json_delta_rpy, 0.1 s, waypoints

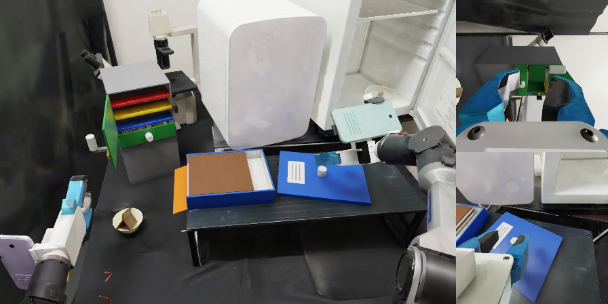R 392 -299 226, 79 16 -59, 20 -98 1, 49. L 360 301 222, 100 8 0, 0 0 100, 42. Camera -219 32 744, 79 -9 -61, -12 -99 -1

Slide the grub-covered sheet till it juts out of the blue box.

{"right": {"position": {"x": 1.0, "y": 11.8, "z": 0.1}, "rotation": {"roll": -5.1, "pitch": -0.2, "yaw": 3.9}, "grip": 0.06}, "left": {"position": {"x": -3.1, "y": -9.1, "z": -0.7}, "rotation": {"roll": 0.0, "pitch": 0.0, "yaw": -0.4}, "grip": 0.26}}
